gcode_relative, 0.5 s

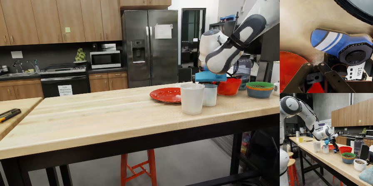R 592 -188 24, 27 -33 -91, 77 64 0, 60. Camera 22 625 307, 80 -53 -28, -57 -82 -6

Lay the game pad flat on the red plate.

G91 G1 X-4.3 Y7.6 Z7.4 A-1.4 B-2.1 C10.0 S20.6
